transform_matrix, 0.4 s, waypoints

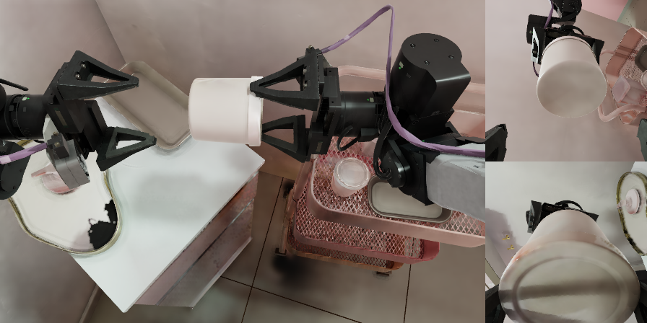R 313 -56 233, 4 100 -5, -9 -5 -99, 87. L 307 101 235, 4 -100 1, -32 -2 -95, 89. Camera 83 -38 607, 40 1 -92, 2 -100 -1
right matrix: 0.995 -0.093 0.043 0.313 -0.048 -0.045 0.998 -0.056 -0.091 -0.995 -0.050 0.233; gripper: 0.087
left matrix: -0.948 -0.315 0.038 0.307 -0.034 -0.020 -0.999 0.101 0.316 -0.949 0.009 0.235; gripper: 0.089

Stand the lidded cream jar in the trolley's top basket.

right matrix: 0.991 0.050 0.127 0.318 -0.112 -0.227 0.967 -0.103 0.077 -0.973 -0.220 0.210; gripper: 0.072
left matrix: -0.523 -0.852 0.033 0.304 -0.012 -0.031 -0.999 0.096 0.852 -0.523 0.006 0.236; gripper: 0.090
